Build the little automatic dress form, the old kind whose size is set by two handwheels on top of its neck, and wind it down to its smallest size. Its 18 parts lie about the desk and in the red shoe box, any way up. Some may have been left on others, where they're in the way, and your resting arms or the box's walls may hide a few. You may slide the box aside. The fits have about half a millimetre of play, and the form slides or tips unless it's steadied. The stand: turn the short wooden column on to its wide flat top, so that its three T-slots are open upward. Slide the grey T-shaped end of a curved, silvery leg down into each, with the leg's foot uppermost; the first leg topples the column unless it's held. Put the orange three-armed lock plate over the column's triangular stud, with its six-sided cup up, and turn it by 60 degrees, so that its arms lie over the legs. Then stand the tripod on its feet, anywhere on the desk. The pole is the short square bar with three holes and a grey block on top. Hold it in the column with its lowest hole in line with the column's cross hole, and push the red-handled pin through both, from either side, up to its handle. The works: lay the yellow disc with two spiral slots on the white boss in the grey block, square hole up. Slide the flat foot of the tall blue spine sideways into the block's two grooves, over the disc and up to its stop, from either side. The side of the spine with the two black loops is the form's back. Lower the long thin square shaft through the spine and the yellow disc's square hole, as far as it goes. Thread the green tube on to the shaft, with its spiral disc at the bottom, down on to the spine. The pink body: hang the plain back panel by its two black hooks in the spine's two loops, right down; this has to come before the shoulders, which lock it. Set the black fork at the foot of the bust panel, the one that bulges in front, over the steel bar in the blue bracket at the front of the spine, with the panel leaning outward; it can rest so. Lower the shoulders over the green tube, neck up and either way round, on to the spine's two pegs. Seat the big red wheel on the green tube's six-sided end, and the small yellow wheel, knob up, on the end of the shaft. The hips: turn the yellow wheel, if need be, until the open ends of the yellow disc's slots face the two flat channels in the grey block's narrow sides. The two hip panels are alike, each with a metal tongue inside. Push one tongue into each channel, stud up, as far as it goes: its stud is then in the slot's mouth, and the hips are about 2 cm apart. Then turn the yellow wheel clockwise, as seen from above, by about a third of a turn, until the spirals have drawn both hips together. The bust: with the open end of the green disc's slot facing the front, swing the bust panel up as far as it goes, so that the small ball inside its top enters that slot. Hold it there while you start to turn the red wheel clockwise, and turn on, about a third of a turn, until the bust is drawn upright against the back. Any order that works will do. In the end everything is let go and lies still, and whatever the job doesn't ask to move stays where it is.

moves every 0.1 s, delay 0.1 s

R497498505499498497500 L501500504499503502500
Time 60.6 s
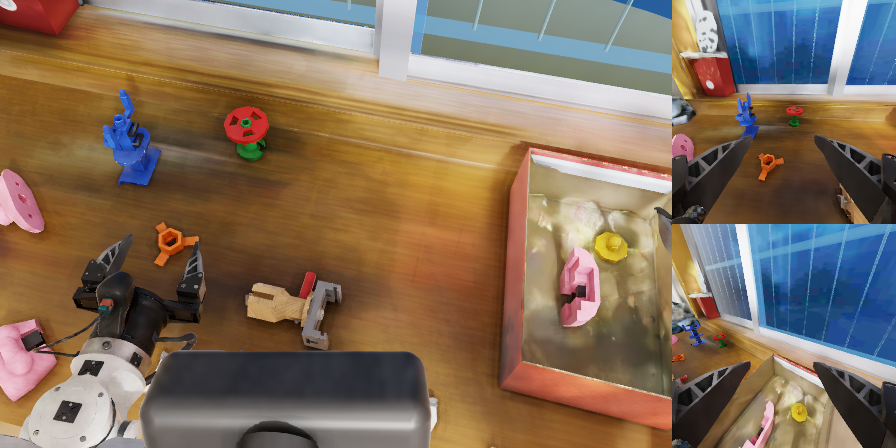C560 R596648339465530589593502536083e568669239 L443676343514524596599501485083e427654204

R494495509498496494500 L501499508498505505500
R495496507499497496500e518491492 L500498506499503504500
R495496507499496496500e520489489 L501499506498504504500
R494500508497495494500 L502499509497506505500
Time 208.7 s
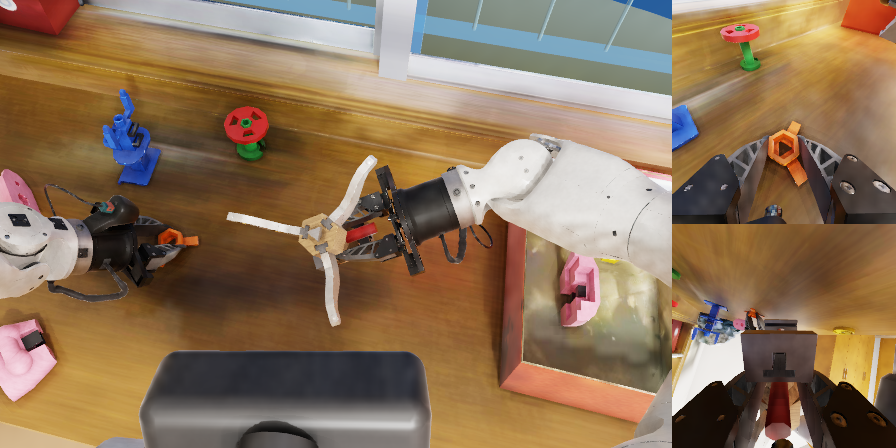C560 R496681345407530480527523407030e589621301 L437711363559570541558499419034e385600293

L500500500500500500467
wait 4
L500494500
L500488500
L500490500
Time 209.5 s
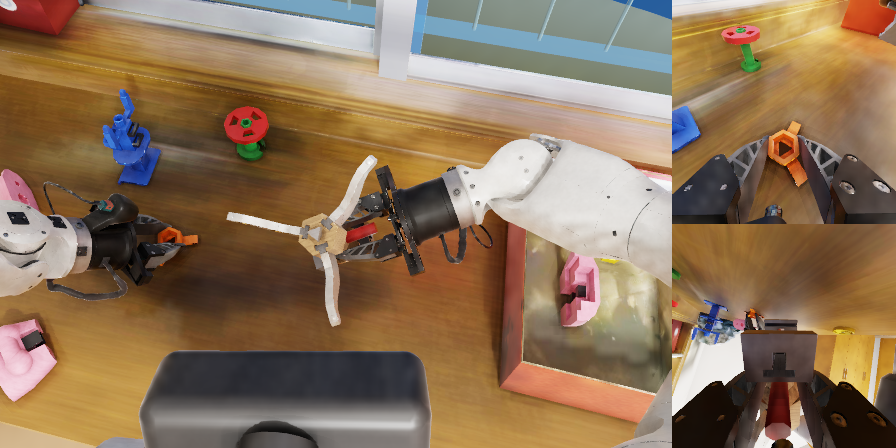C560 R496681345407530480527523407030e589621301 L437710363559570541558500419034e385600293

R500501499 L502491500
R500501498499500500490 L503488500
R500501498 L504485501
R501500498498500499490 L504485501501501499490
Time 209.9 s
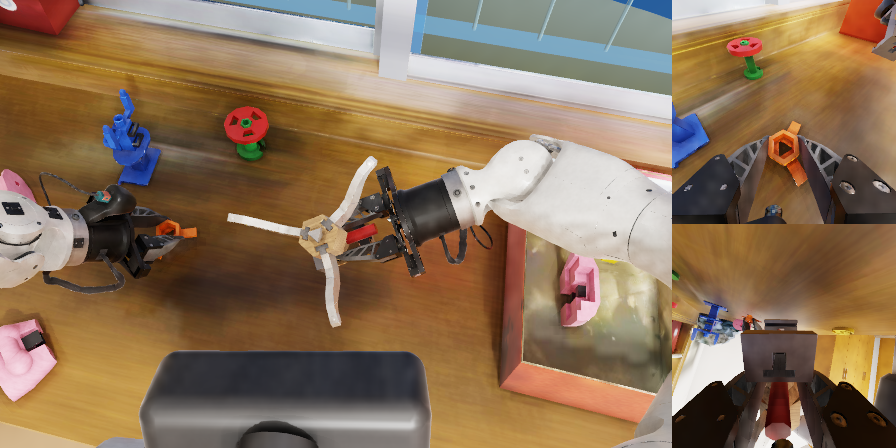C560 R496681345407530480527522406030e589621301 L437705364559570542558500419034e384597291

R501500498 L504486501
R500500498 L503487501
L505487501501501499490
L506487502
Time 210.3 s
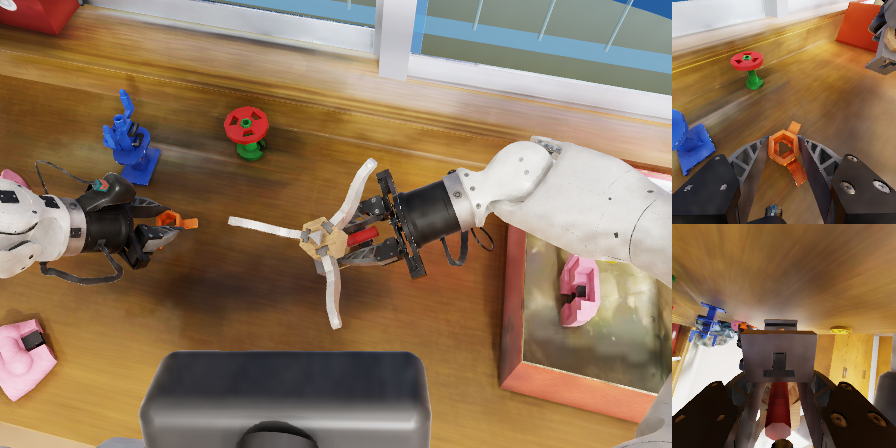C560 R496682344407530479528520406030e589621301 L439699364560569542557500418034e383595289

L506487503501502499490
L507486503
L507486504502501499490
L507486504
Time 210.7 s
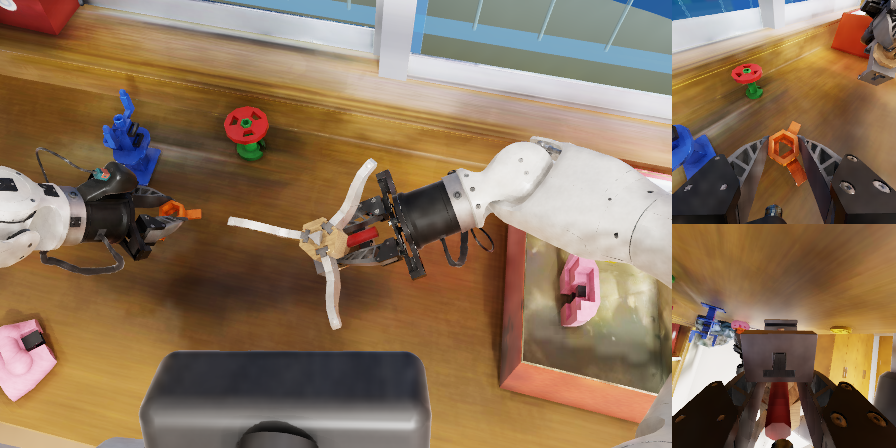C560 R496682344407530479528520406030e589621301 L441694366561567541555501417034e382593288

L506487503501501499490
L505489503
L506490502501501499490
L507488502502501499490
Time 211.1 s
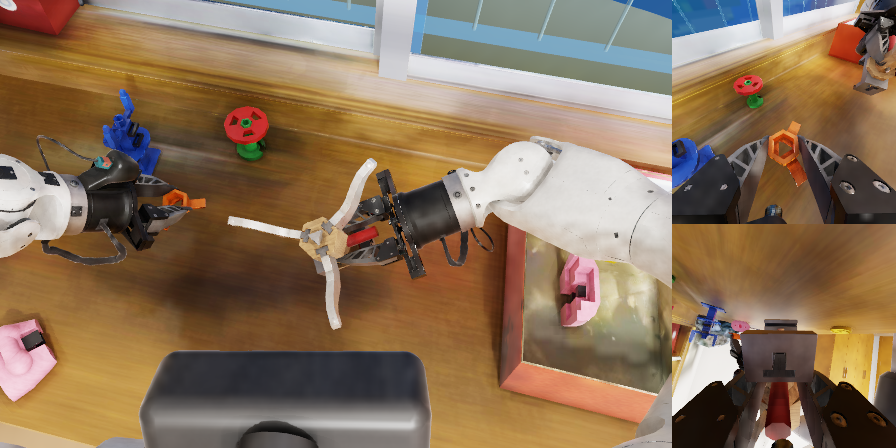C560 R496682344407530479528521406030e589620301 L443690367562566542554501416034e382592287

L508486502502502499490
L507487503
L508487503501501499490
L509486502502502499490
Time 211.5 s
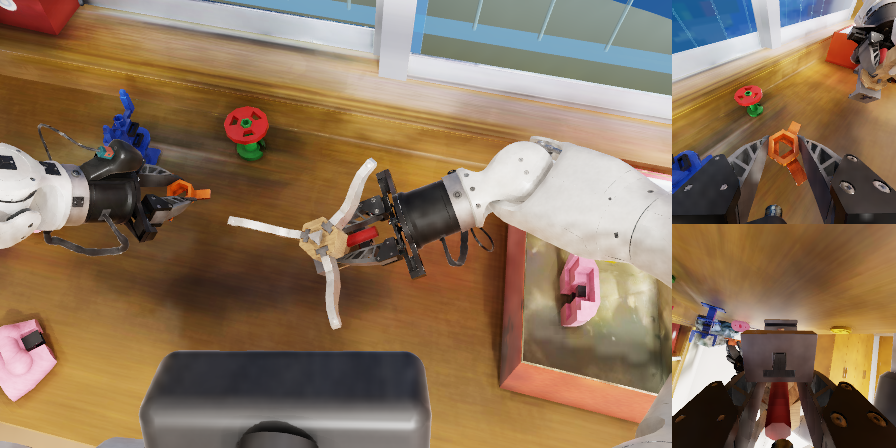C560 R496682344407530479528521406030e589620301 L446685368564565542553503415034e382590286

L509486502
L506490501
L507490501501501498490
L508489500502502498490
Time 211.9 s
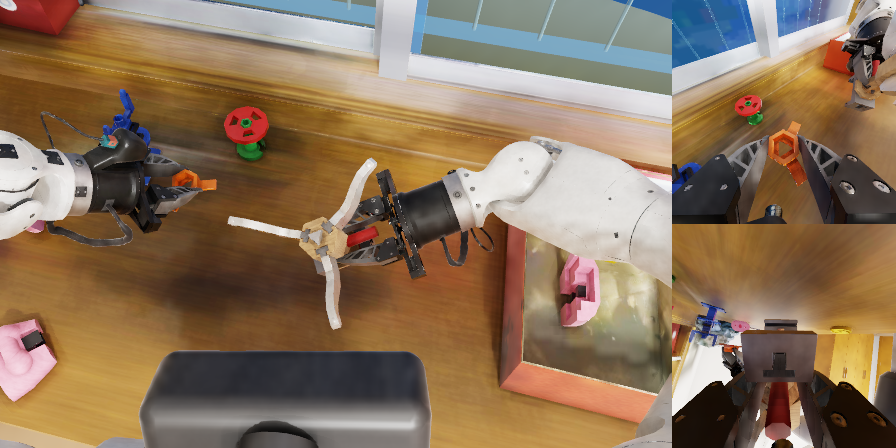C560 R496682344407530479528521406030e589620301 L449680369565564542551504414034e382589286

L509487501502502499490
L509486500502502499490
L509486500
L509487500501502498490
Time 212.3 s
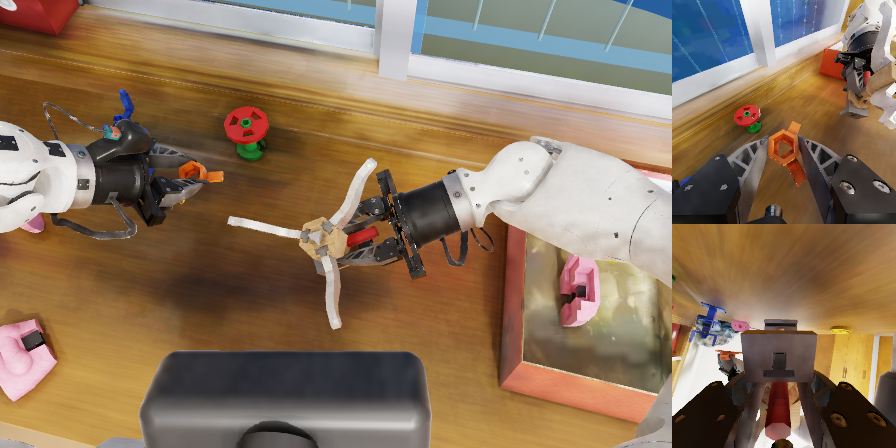C560 R496682344407530479528521406030e589620301 L452675369567562542549505413034e382588285

L509487501502502498490
L506491501
L508490499502501499490
L509489498502502499490
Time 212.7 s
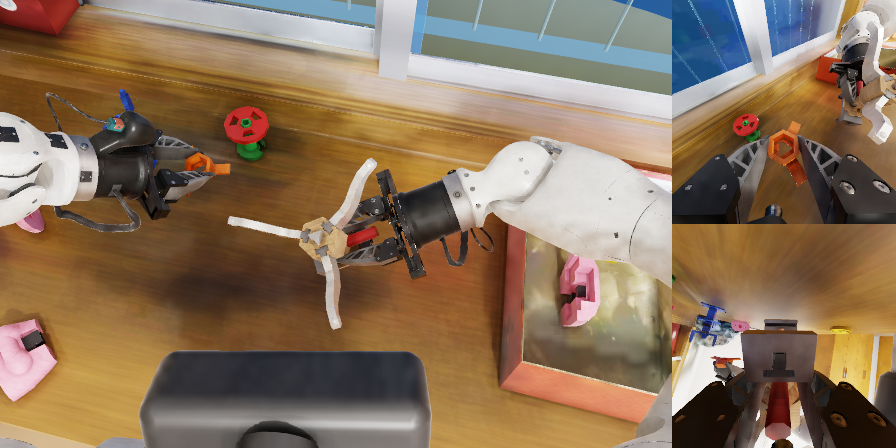C560 R496682344407530479528521406030e589620301 L455671369569560541547506412034e382587284

L510488498502502499490
L510488498502502499490
L510488498502502498490
L509488499502502498490
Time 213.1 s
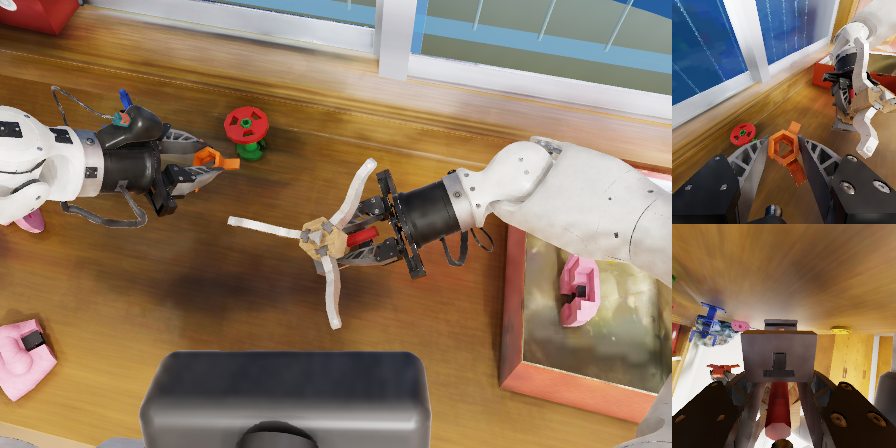C560 R496682344407530479528521406030e589620301 L459667368571558541545507411034e382586284

L510488498
L508491498502501499490
L509492497502502499490
L510492495502502499490
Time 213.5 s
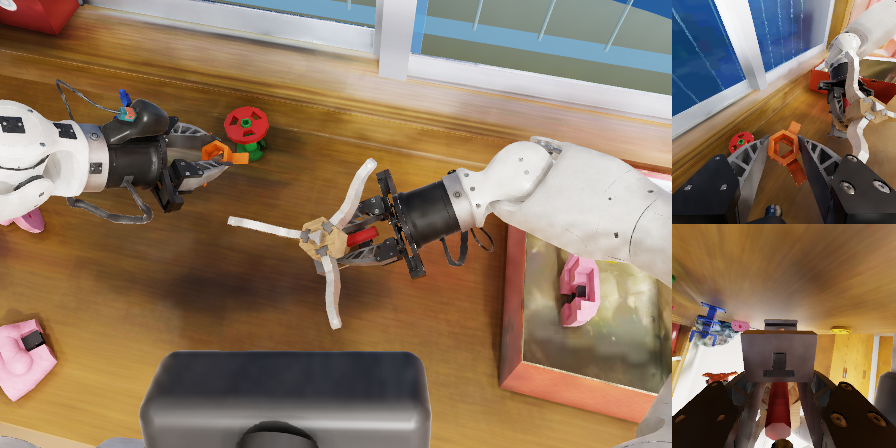C560 R496682344407530479528521406030e589620301 L463663368573556540543509410034e382586283

L511490494502502498490
L511491494502502498490
L511491494503502499490
L512490494503502499490
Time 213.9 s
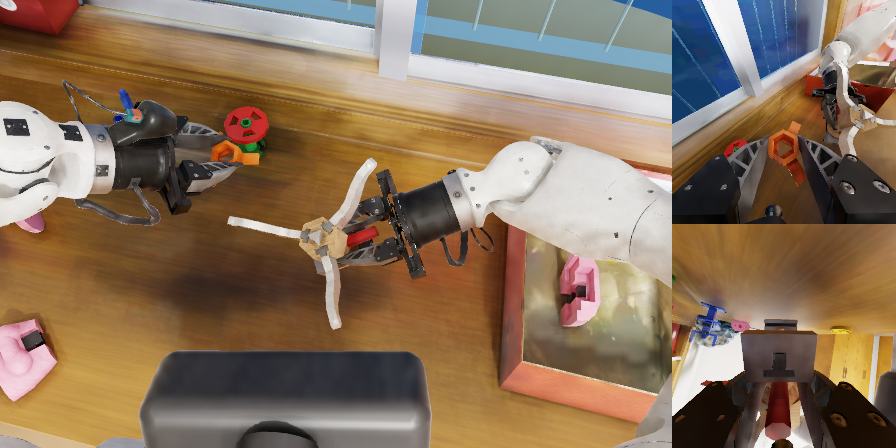C560 R496682344407530479528521406030e589620301 L467660365575553539541510409034e381585282

L512490494502502498490
L508493496
L508495494502501499490
L509495492503502498490
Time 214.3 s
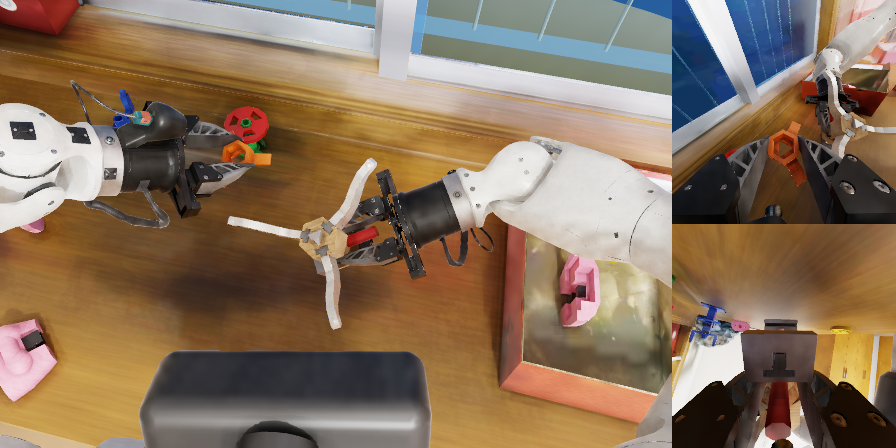C560 R496682344407530479528521406030e589620301 L471657363577551539538512408034e381585282

L511495490502503498490
L510496491502502499490
L511495490502502499490
L511495490502502498490
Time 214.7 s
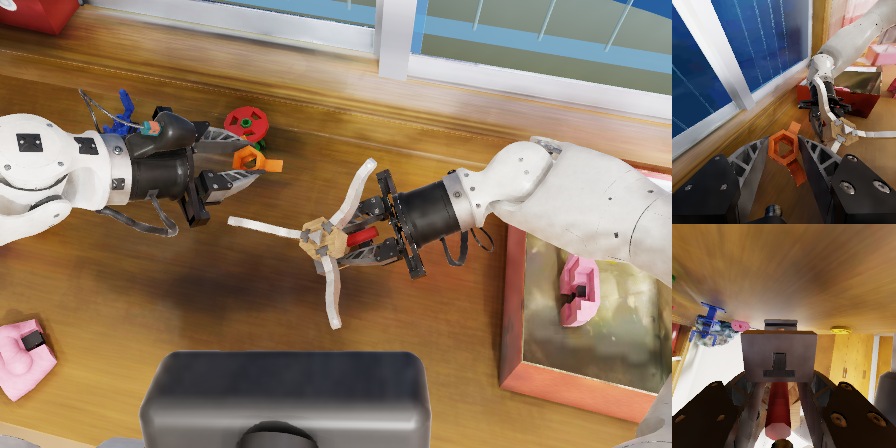C560 R496682344407530479528521406030e589620301 L475655360579548538536514408034e381585281

L511495490502502498490
L508497493
L508498492502501499490
L509499490503502499490
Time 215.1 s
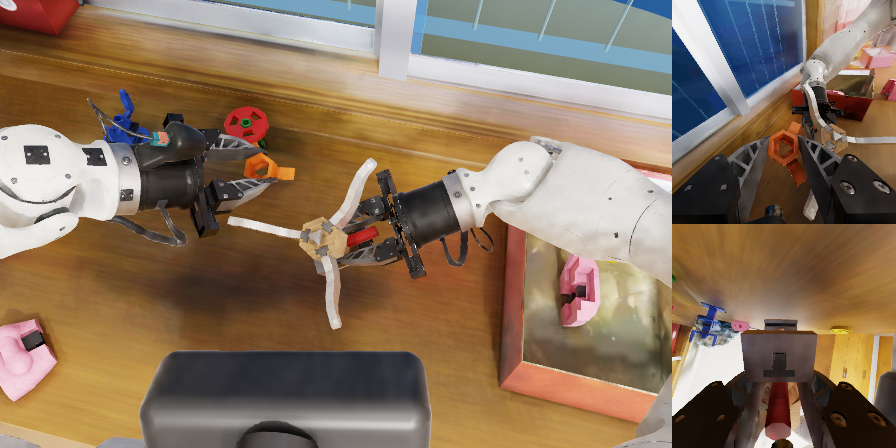C560 R496682344407530479528521406030e589620301 L479654356581546537534516407034e380586280

L510500487502502498490
L509501488
L509501487501502499490
L509500487502502499490
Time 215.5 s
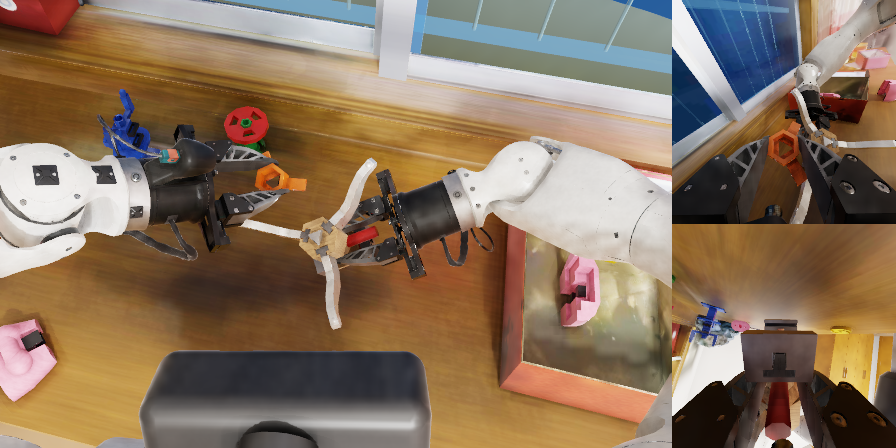C560 R496682344407530479528521406030e589620301 L482654352582544536532518407034e380586280

L509500488502502498490
L507500490
L506502491
L507503490501501499490
